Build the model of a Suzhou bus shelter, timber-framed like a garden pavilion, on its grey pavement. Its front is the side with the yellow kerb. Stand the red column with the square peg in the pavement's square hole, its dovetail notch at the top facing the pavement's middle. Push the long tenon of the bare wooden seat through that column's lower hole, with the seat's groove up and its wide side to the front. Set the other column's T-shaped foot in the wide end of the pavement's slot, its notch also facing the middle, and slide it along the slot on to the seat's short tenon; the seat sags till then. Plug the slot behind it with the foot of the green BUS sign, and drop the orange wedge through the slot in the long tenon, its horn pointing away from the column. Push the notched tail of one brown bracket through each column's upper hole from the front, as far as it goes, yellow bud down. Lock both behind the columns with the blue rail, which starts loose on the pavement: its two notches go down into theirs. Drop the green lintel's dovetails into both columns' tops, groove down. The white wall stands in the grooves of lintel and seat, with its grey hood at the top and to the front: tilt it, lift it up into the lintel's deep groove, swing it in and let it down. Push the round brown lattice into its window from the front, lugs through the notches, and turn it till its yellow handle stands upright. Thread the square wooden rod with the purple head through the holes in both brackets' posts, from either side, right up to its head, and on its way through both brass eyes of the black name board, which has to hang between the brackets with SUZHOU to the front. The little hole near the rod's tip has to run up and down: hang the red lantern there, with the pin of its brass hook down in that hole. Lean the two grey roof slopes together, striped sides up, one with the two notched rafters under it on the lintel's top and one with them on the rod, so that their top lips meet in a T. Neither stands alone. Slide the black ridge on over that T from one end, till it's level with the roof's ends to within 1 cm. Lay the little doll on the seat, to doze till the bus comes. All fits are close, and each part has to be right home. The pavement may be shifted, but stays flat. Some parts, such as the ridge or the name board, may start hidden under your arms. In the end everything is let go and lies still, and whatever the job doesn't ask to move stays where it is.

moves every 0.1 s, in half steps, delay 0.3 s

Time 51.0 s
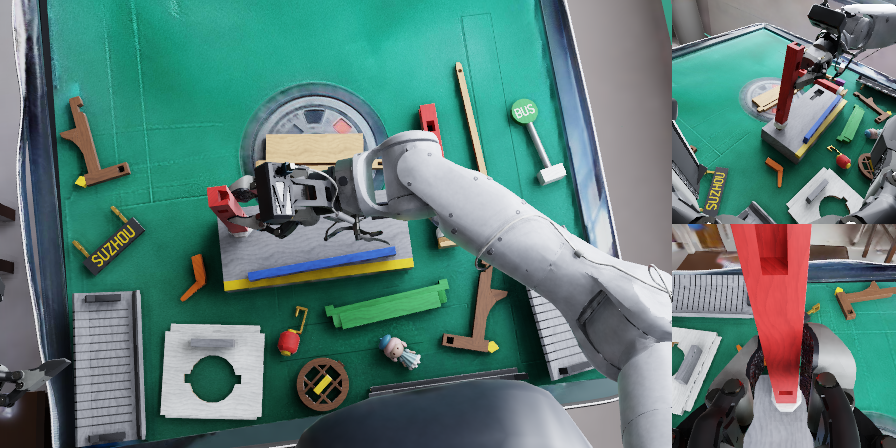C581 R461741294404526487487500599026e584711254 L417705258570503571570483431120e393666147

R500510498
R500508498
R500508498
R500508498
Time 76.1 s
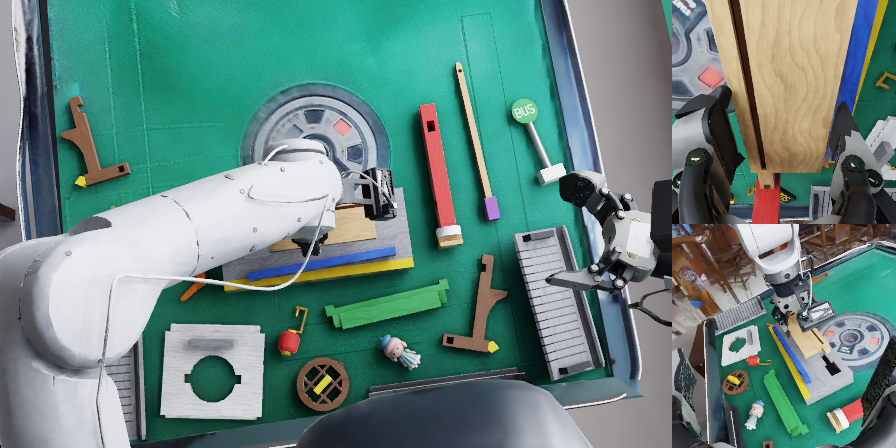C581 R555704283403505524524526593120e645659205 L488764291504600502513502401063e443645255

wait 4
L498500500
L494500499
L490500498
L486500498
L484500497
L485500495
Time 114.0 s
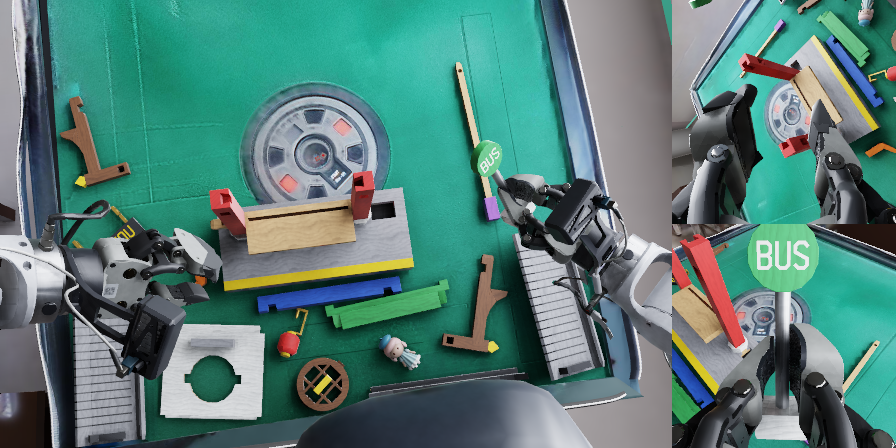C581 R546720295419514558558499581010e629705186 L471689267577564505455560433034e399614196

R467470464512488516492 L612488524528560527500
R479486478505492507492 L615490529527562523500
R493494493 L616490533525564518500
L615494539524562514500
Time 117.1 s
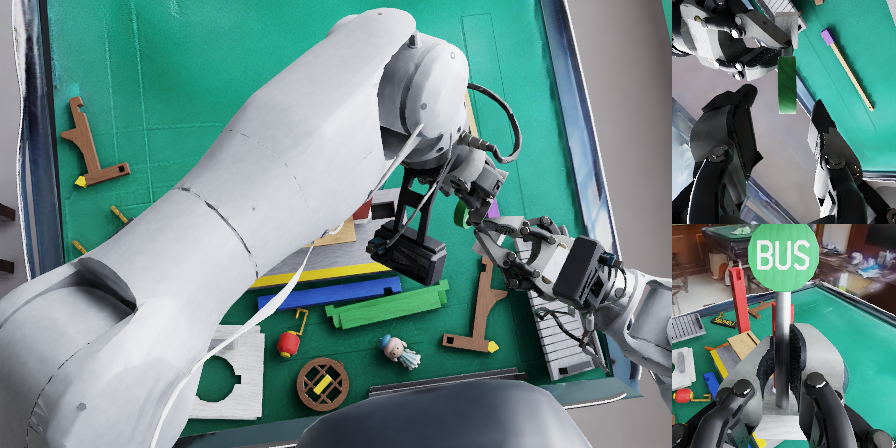C581 R538710284412494546546495588010e627707182 L534694287540590481422544544034e459615242

L502510498500498502467
L498506500500498502467
L498502502500500500480e493506505
L500500502500500500489e493506505
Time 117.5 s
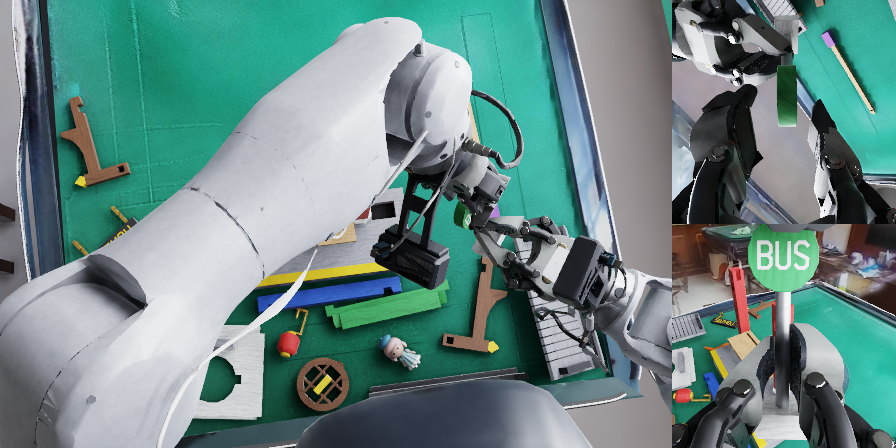C581 R538710284412494546546495588010e627707182 L535697287539590481422544544021e460615242

L500500502500498500489
L498500502500498500489
hold
hold
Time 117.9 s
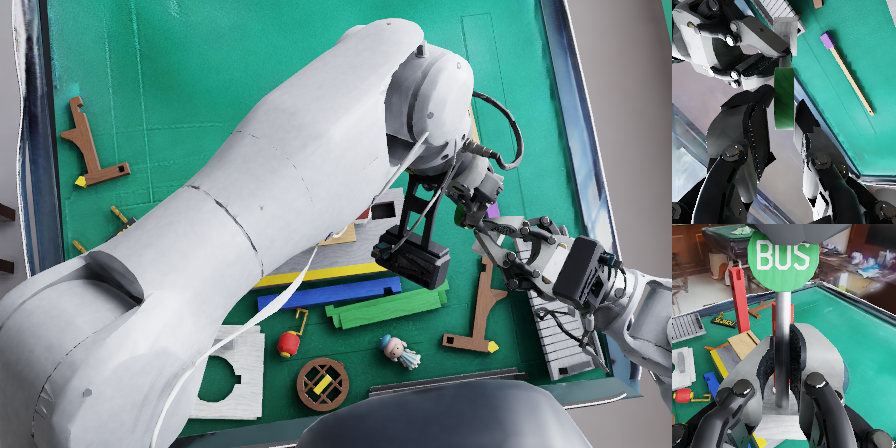C581 R538710284412494546547496588010e627707182 L535697287539590481421543544012e459616243

hold
hold
R500500502500500500519
R500500502500500500519
R500500500500500500516
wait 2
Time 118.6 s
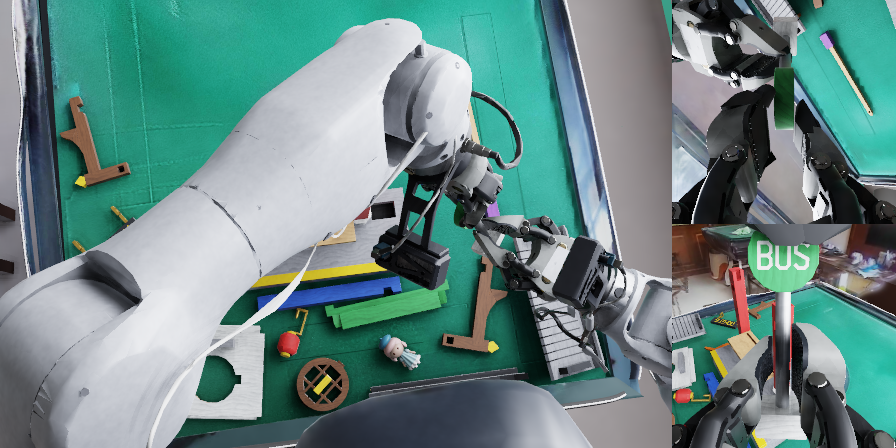C581 R538710284411494546546495588024e627707182 L535697287539590481421544544012e459616243

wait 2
R518504491
R533504485
R533506487
R528506488
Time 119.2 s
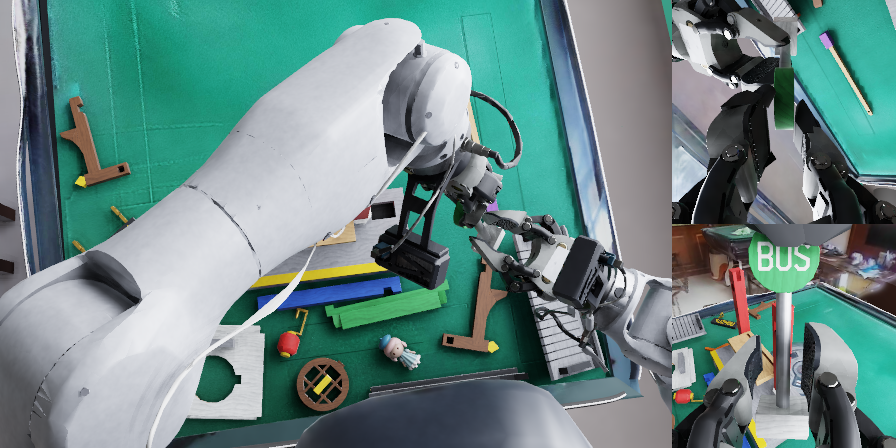C581 R539710283411493546546495589028e627706181 L535697287539590481421543543012e459616243

R524506490e514474488
R521506493e517472495
R517508493
R515506494
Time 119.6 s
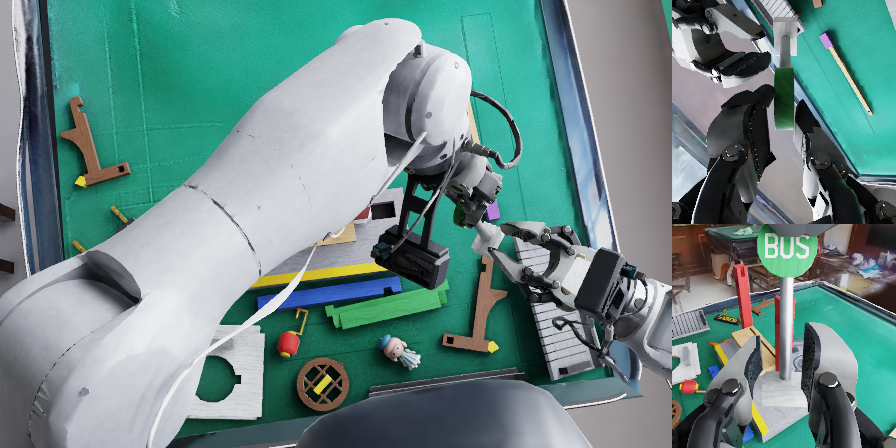C581 R544710280412493546546496588028e628703177 L535697287539590481421543543012e459616243

R515504494
R515504494e512478498
R515504496e516474501
R509506497
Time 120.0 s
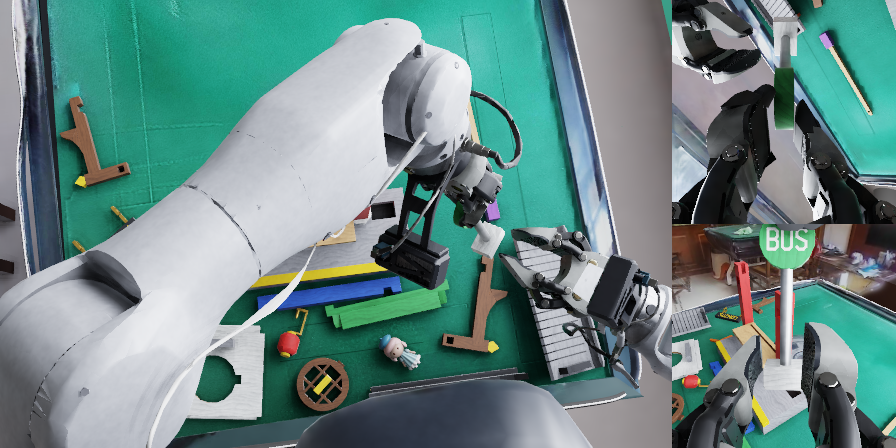C581 R547711279411493546546496589028e630699176 L535697287539590481421543543012e459616243

R504504501
hold
hold
hold
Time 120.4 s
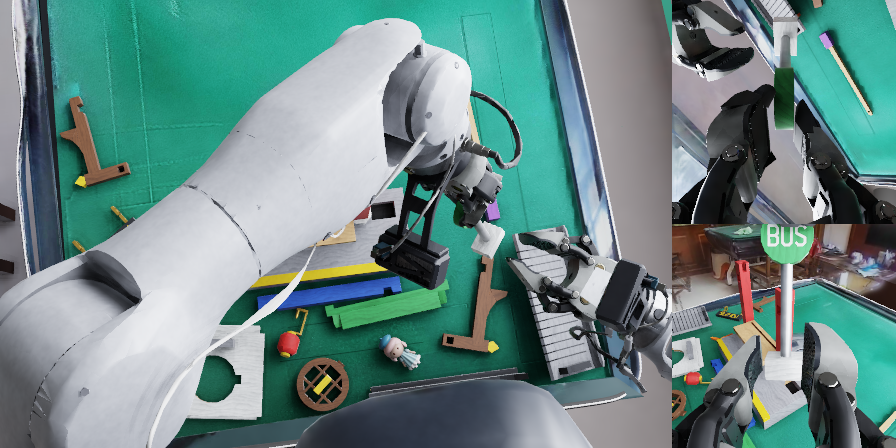C581 R548711278411494546546496589028e632697176 L535697287539590481421543543012e460616243

hold
L498504502505514505490
L495510503509526508490
L488532512513536510490
L476554522516544513490
L465580529518548515490
L460594532518548515490
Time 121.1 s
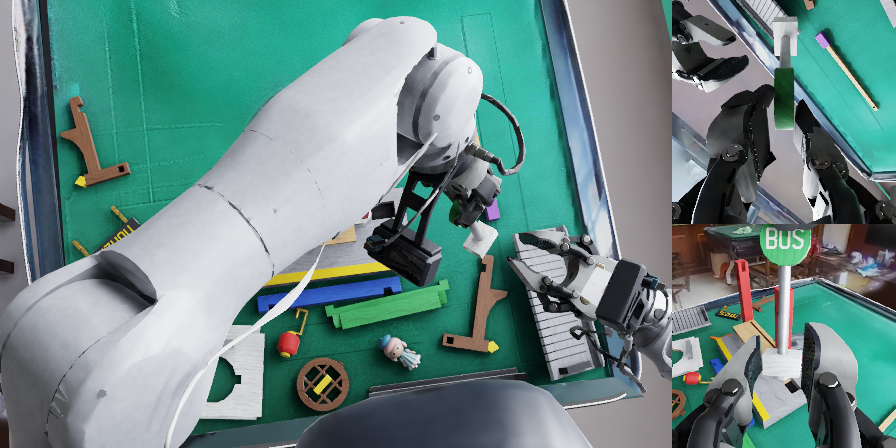C581 R549711278411494546546496588028e632697176 L533700288532593481428536559012e463618244

L460602532516544515490
L463602528516540515490e510556526
L470592523514536512490e504554525
L484582514509534508490
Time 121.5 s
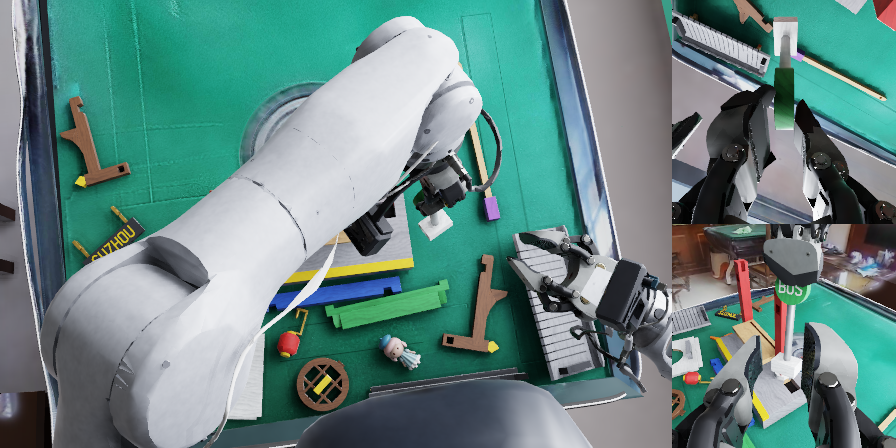C581 R549711278411494546546496588028e632697176 L524720296513598488454517587012e468626248

L486570512509530508490
L487566508509528510490
L493552505509524508490
L498544500507520507490e494532511
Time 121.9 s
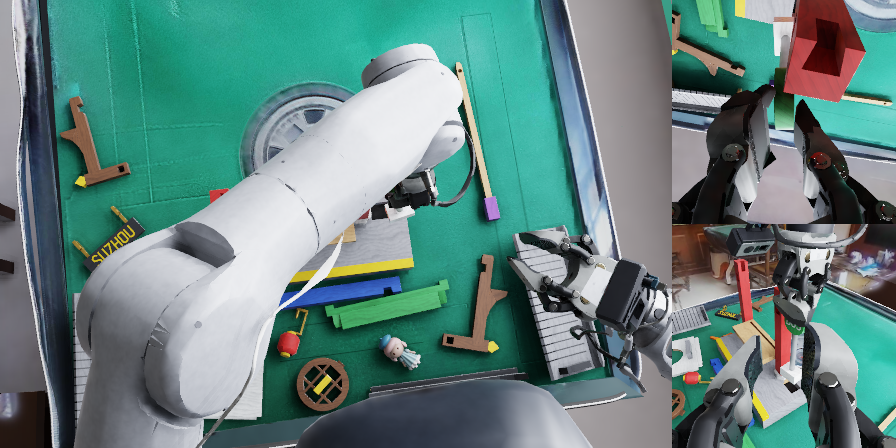C581 R549711278411494546546496588028e632697176 L520734299505600494473507596012e470634251

L498524498503512505490e486524512
L506510491
L502500498
L502500498
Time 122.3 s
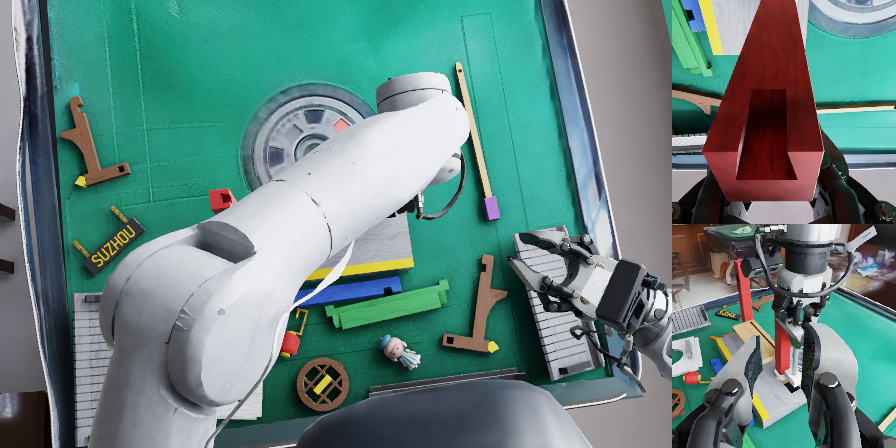C581 R549711278411494546546496588028e632697176 L519743300499600499487501599012e471638252

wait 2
L499502504494500499490
L498504510488500498490
L495508515486498498490
L495510515486498498490e496556512
